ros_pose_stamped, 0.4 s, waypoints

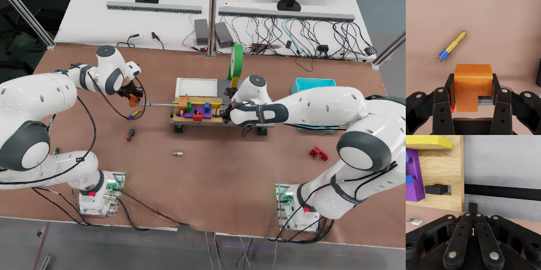R 357 -120 147, -2 24 -97, 5 -97 -24, 1. L 429 376 204, 7 0 -100, 5 -100 0, 45. Camera -163 -22 1113, 41 2 -91, 7 -100 1
right_pose: {position: {x: 0.3571, y: -0.1201, z: 0.1468}, orientation: {x: -0.992, y: -0.028, z: 0.007, w: 0.120}}
right_gripper: {position: 0.0006}
left_pose: {position: {x: 0.4287, y: 0.3763, z: 0.2041}, orientation: {x: -0.999, y: -0.024, z: -0.035, w: 0.001}}
left_gripper: {position: 0.0454}

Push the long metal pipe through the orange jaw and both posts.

right_pose: {position: {x: 0.3677, y: -0.1122, z: 0.1449}, orientation: {x: -0.991, y: -0.017, z: 0.003, w: 0.129}}
right_gripper: {position: 0.0002}
left_pose: {position: {x: 0.4284, y: 0.3770, z: 0.2040}, orientation: {x: -0.999, y: -0.023, z: -0.035, w: 0.002}}
left_gripper: {position: 0.0048}
